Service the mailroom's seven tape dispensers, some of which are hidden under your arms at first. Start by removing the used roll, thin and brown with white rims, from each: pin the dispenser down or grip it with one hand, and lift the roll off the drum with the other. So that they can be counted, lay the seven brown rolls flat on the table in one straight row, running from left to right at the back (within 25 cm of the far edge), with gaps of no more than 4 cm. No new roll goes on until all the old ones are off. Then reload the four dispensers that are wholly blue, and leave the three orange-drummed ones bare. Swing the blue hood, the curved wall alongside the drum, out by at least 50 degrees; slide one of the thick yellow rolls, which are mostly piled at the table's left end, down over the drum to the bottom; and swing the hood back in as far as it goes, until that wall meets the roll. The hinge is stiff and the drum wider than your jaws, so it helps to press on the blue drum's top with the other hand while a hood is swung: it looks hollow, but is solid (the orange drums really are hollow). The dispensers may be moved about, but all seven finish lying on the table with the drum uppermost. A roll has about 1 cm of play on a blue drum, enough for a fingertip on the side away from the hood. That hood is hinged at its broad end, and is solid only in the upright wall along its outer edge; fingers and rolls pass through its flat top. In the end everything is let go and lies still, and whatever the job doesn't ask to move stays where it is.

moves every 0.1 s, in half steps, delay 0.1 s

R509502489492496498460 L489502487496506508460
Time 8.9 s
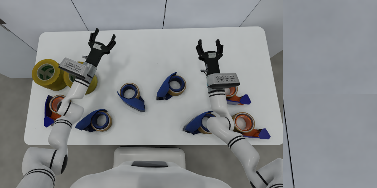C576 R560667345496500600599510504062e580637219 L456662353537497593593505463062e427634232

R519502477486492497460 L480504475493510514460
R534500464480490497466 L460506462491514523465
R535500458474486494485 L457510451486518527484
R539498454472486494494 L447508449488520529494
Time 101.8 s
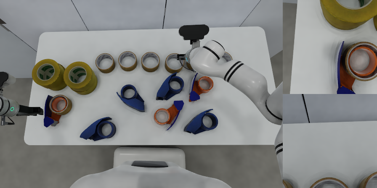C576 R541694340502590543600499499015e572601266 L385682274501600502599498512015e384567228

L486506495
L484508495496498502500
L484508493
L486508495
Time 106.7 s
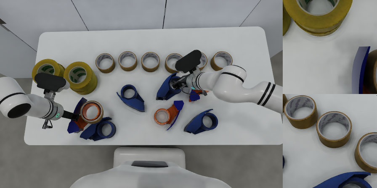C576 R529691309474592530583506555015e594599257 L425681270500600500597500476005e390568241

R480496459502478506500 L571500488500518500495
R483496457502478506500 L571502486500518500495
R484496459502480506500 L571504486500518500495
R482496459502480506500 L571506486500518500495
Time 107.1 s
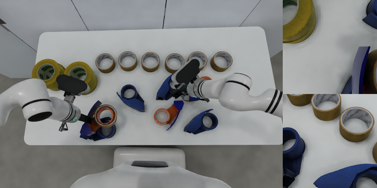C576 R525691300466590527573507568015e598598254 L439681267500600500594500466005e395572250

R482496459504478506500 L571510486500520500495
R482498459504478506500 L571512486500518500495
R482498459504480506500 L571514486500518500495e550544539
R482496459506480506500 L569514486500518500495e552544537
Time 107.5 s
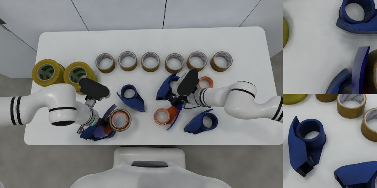C576 R522690292458588523561508579015e602598251 L453683265499600500590501456005e404579259

R482496459506480506500 L569518488498516498495
R482496459506480506500 L567522490500516500495
R482496459506480506500 L561532490500516500495
R482496459506480506500 L561536488500518500495
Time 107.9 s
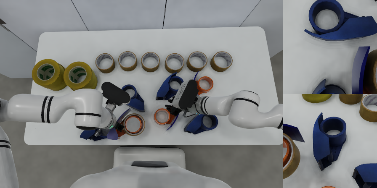C576 R518690283451585519548507588015e605599248 L466687263500600500584500446005e415587265

R482496459507480508500 L549546491500516500495
R484496461507482508500 L539550492500514500495
R491498475504490504500 L520534495500508502495
R489498477504488504500 L510530497500506500495e509538491
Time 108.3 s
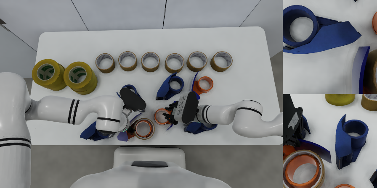C576 R515689275445582516536505593015e607599245 L475696261500600500579500438005e425595267

R487496475506486506500 L504534502e499540486
R489498475504490504500 L498532496498502500495
R491498479504490504500 L500524498
R489498479504490504500 L500518500
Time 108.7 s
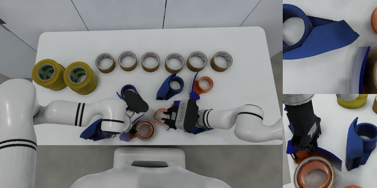C576 R513689271441580514527503596015e608599243 L477702261500600500576500436005e426601266

R493498482504492504500 L498514500
R493498488504494504500 L498512500e497524488
R495498488502496502500 L498506500500500502514e495522488
R493498488504494502500 L498502498500498500512
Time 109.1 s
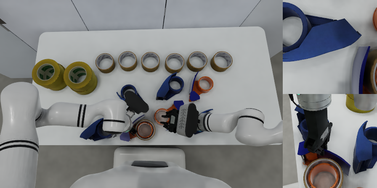C576 R512688267439578513522501597015e609599242 L477705261500600500576500435006e426603264

R493498486504492502500 L500502500500500500509
R493498488502494504500
R494498494
hold
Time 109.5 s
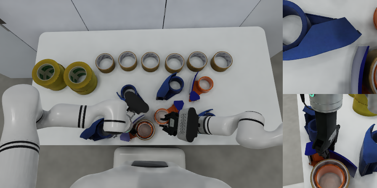C576 R511688265437577511518500598015e609599242 L477705261500600500576500436016e426605264

R502500504
R502500504
R500500504
hold
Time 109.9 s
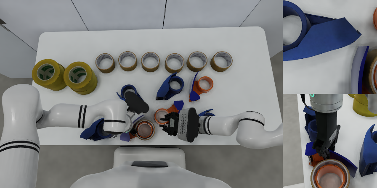C576 R511688265437577511518500598015e609599242 L477705261500600500576500435016e426604264

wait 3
R484506505 L498474500
R469512508 L498450500
R451516511 L496450492493510492500
R441518512 L491462481485522485500
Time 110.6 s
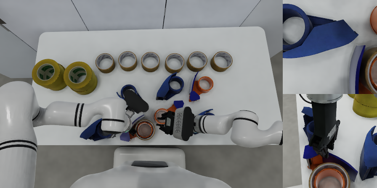C576 R507690266437577512518500598015e606603243 L476699260501600498575498434016e424601264

R437524512 L482476471483524483484
R443528511 L482486467483522483484
R465520508 L487494475487510489493
R484524503 L495510488492504494500
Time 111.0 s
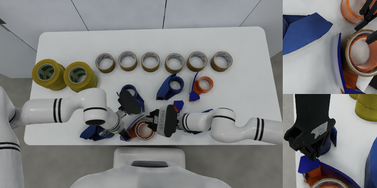C576 R495695268437576512518500598015e597612246 L474694254511598485561482423000e414597262

R494534502 L499522486492508494500
R496530500 L497520484492506496500
R498522498 L501520488
R498518498 L504522492
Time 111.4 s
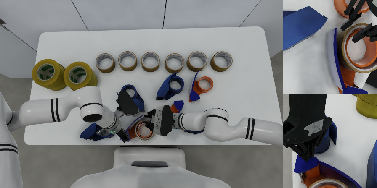C576 R494700269437577512518500598015e594615247 L473697252513597481557476421000e412598260

R500518496 L502520492
R500516498 L502518492
R500510498500500500485 L498516494
R500504498500498500485 L494514494
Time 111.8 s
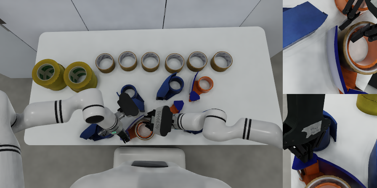C576 R494703269437577512518500598011e593616247 L473701251514597480556476421000e413601259

R500502498500498500494 L492512494
R502502498500500498494e501510490 L494510494
R502502498500500498494e501512488 L494508494
R502502498 L494508494
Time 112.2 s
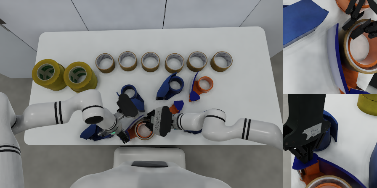C576 R493703269437577512517499599007e593616246 L473702251514597480556476421000e412601259

R502502498 L494508496
L494508494
L494508494
L494508496
L494508496
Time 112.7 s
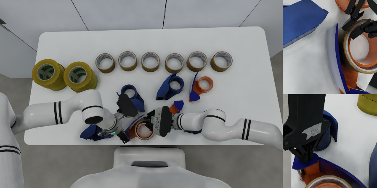C576 R493703269437577512517499599007e593617246 L473702251514597480556476421000e412601259

L494508494
L494508494
L494508496
L494508496
L494508494
L494508494
R500486498 L494508496
R500468498 L494508496
R496440504 L494508494
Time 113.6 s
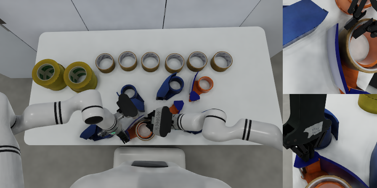C576 R494702268438578511517500599007e593616246 L473702251514597480556476421000e412601259

R494424506502502504494 L494508496
R492436506 L494508496
R499438510502512504494 L494498496
R511430515502524502494 L494490496
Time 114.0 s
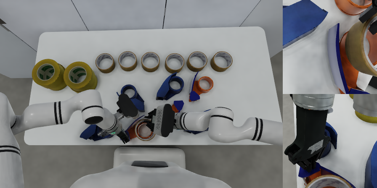C576 R495691269439578513520500598007e597613245 L473702251514597480556476421000e412601259

R507434512504520504494 L494486496
R527436520502524504494 L500466500500496498500
R554432533502534504494 L504448502500490498500
R558442538504532504494 L506450508500484498500
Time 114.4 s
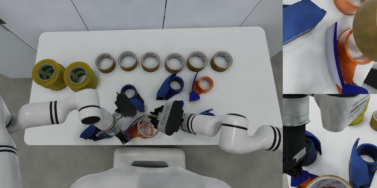C576 R502679272442578524539500592007e602613240 L472697250515597480558475423000e410599259

R552456533504526504494 L509458513500480498500
R546464531502524502494 L507464512500480498500
R548468531502524502494 L513468517502482496500
R552470533502524502494 L517472521500480496500
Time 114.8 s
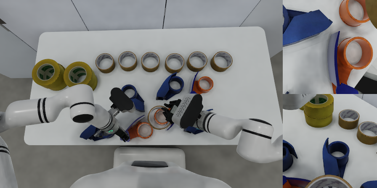C576 R514672279448578536557500582007e608610233 L474689253519597482568474432000e408594259

R554474533502524502494 L519476521500480496500
R552476533504524504494 L520480525500480498500
R554478533502526504494 L522480527500480498500
R550478533502524502494 L522482527500480498500
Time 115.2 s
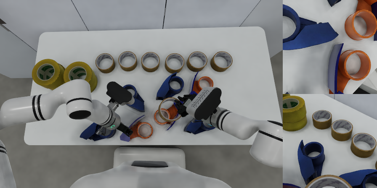C576 R527669285456578545571500570007e613607227 L478684258523596486577473443000e407592259

R550480535504524502494 L524488526500482496500
R554484535504526502494 L526490528500480496500
R554486533502524502494 L526490528500480496500
R554486535502524502494 L528492530500482496500
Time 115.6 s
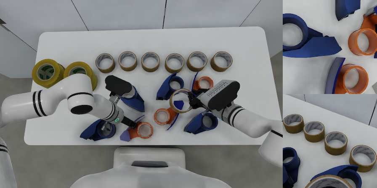C576 R539667292466577553583499555007e615605222 L483681263527596489584471455000e409592260

R558490538502526502494 L528494532500480496500
R556492535502524502494 L528494530500480496500
R558492536502526502494 L528496528500480498500
R560494538504526502494 L530496530500480496500
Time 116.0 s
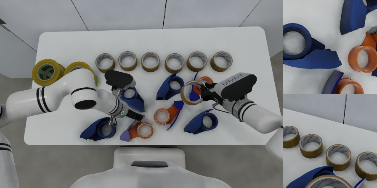C576 R552666298476578558592499539007e616604219 L488680270530595493590469468000e411592262

R556494537504524500494 L530496528500482496500
R554496537502526502494 L528498530500482496500
R556496539502526502494 L530500530500482496500
R554496537504524502494 L528500530500480496500
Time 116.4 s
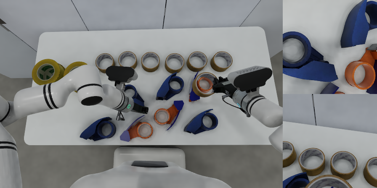C576 R565667304488578562598499521007e616605218 L493680276533594498593467481000e414593263

R552498537504524502494 L528500528500482496500
R554502537502524502494 L528500528500482498500
R556502539502524502494 L528502528500480498500
R554502539504524502494 L530502528500480496500e520520503
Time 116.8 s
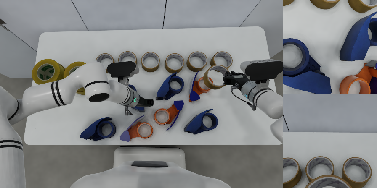C576 R578668311499578563600499502007e615607219 L498680282534594503594466495000e418595265

R554504537504526502494 L528502528500482496500e520522501
R554506537504526502494 L526504526498480496500
R554508539504524502494 L526506526498480496500
R554510537502524502494 L528504528500482496500
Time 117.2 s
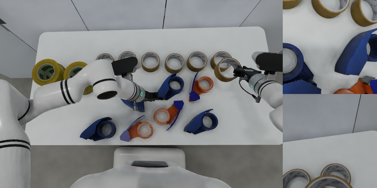C576 R591670317511577563599499483007e613609222 L503680288536593508593464509000e422598265

R552512539502526500494 L530504528500480496500
R552512539504526500494 L530506528500480496500
R550516537504524502494 L530506528500482498500
R552518537504524502494 L528506528500482498500
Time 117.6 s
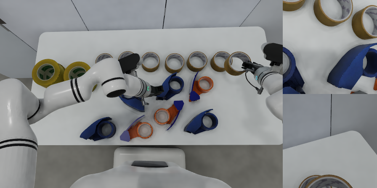C576 R603674323524577559594498465007e609612227 L508682294536592513590462522000e427600266

R548522539504524502494 L528504528500482496500
R546526537504524502494 L528506526500480496500
R544532537504524502494 L530508528500480496500
R542536535504524502494 L530508526500482496500
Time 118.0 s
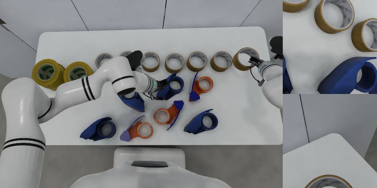C576 R615680328534577554585499448007e605615233 L513683301535592519585460535000e433602267

R534542530502524502494 L528508526500480496500
R530548528502524500494 L528508526500480496500
R517554523504522500494 L528508526498482496500
R507552516504520502494e463494544 L527508524498484496500
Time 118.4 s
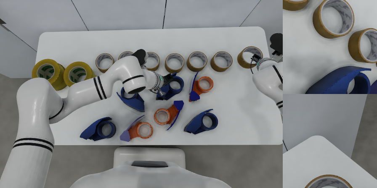C576 R623690332544576547574499433007e597617241 L518685307534591524578459547000e440603267

R497534512502510502494e482484533 L519506515500488498500
R499520514 L519506513500488498500
R497522512 L521506517500488498500
R493524510 L519506515500490498500
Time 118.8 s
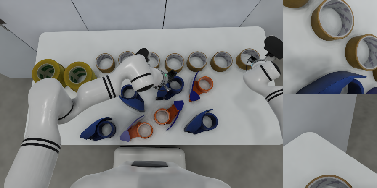C576 R625698333547576544569499427007e592616246 L521686311533591527572458555000e445604267

R491518511 L515506511500490498500
R491514511e495488514 L513506511500490498500
R491512511e497486516 L515504511500492498500
R497502512 L512502507
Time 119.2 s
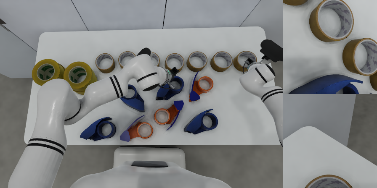C576 R624703333547577544569499427007e590616248 L524687314532590529568457560000e449604267

R495500510502498502514 L510502505500496498500
R496500508502500502509 L511504509500492498500
R495498510502500502506 L513504509500492498500
R491498511 L510502505
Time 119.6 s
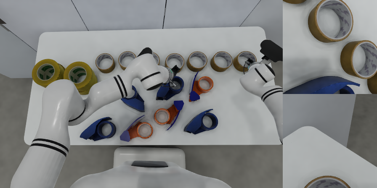C576 R625703333548577543569498427016e590615249 L525688316531590531564456563000e452604266

R489498511 L506502500
R494500508e504492504
R496500506e504492504 L504500498
R502496502
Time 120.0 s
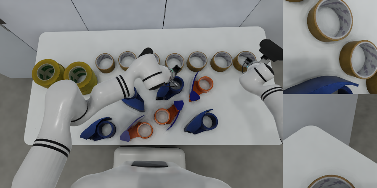C576 R623703334546577544569500428016e590615250 L526688316531590531564456564000e453605266

hold
hold
hold
hold
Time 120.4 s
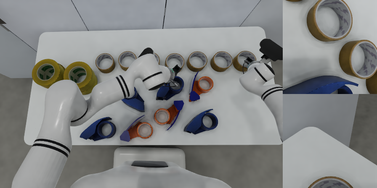C576 R624703334547577544569500428016e590615250 L526688316531590531564456564000e453605266

hold
hold
R498476502
R498454500500498500500
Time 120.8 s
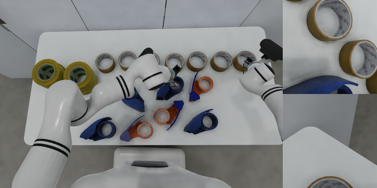C576 R624702334547577544569500428016e591614249 L526688316531590531564456563000e453605266

R482448493494484502485
R465454482486474503485
R451464479486470503494
R445476477486468503500
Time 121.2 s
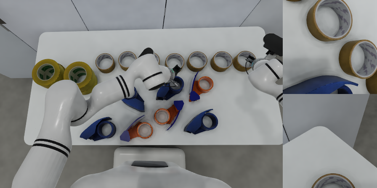C576 R618693332540580545578496438000e600609246 L526688316531590531564456563000e453605266

R440488470486468505500
R440490470488468503500
R440494470490468503500
R438496470492468504500
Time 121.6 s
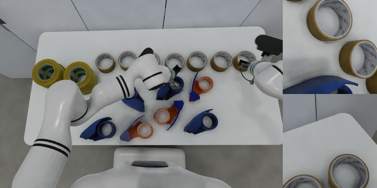C576 R605690327526585545591494459000e606604243 L526688316531590531564456563000e453605266

R440496468492466504500
R438496470492464506500
R440496472494466506500
R438498472496468504500
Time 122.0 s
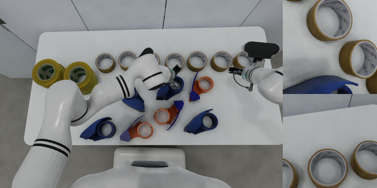C576 R592689321512589545598495483000e610601240 L526688316531590531564456563000e453605266

R436500470498466504500
R436500470498464504500
R440500470498466504500
R438500470500466506500
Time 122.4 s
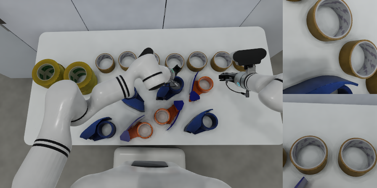C576 R579688315498590544600497509000e612599237 L526688316531590531564456563000e453605266

R438500470502466506500
R438500470504466504500
R436498470504466504500
R436498468504466506500
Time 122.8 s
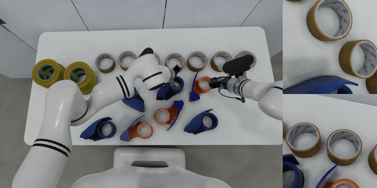C576 R566688309484589544594500534000e613598235 L526688316531590531564456563000e453605266

R438498470506468506500
R444500473508470504500
R463500482504480502500
R469500484504484502500
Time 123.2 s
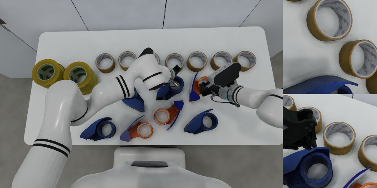C576 R554688304472586542584501554000e614598234 L526688316531590531564456563000e453605266

R467498486506484502500
R469498484506484502500
R475498486504486502500
R484500493502492502500
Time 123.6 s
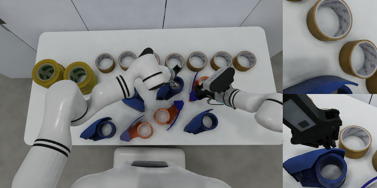C576 R548687301466584542578500563000e614598234 L526688316531590531564456563000e453605266

R488500495502494502500
R486498495502494502500
R486500493502494502500
R486498493502492500500
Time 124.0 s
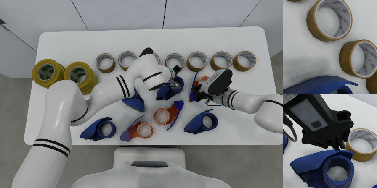C576 R545687300463583541574500567000e614598234 L526688316531590531564456563000e453605266

R487498491502492500500
R486498493502494502500
R492500498
hold
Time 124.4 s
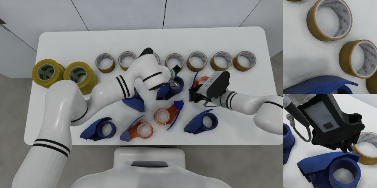C576 R542686299460582541571500570000e614598234 L526688316531590531564456563000e453605266

hold
hold
R494508508 L502506502
R485514517 L504512502
R474520526 L504518504
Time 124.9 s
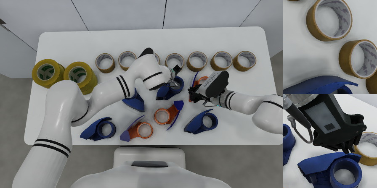C576 R541687300460582541571500570000e613599235 L527689316531590531563456563000e454605266

R470524534 L506522504
R466530534 L506528504
R468534534 L506530502
R474536526 L502526502
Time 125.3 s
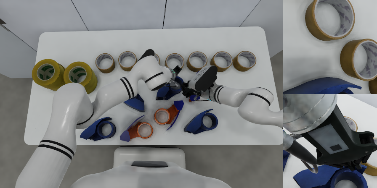C576 R535692306460582541571500570000e607604241 L528694317531590531564456563000e457606265

R481534521 L500522500e512498499
R487532513 L500522500e510496501
R491530511 L496520502
R498524502 L496520502
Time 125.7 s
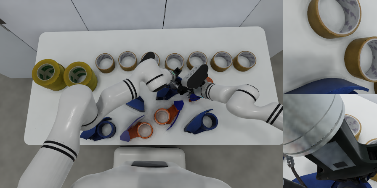C576 R531699310460582541571500570000e602609244 L528698317532590531563456564000e459607264

R504520494 L498522500
R506512494 L486516507
R506506496 L475506517
R506506496 L461500522
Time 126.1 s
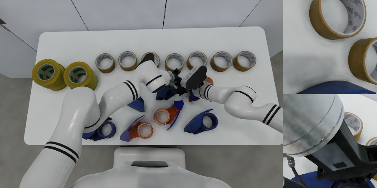C576 R531701310459581541571500570000e601610244 L527701318532590531564456563000e459608263

R506506496 L453500521
R506506496 L449502511
R506506496 L446502503e449492513
R506506496 L444502497e445490511
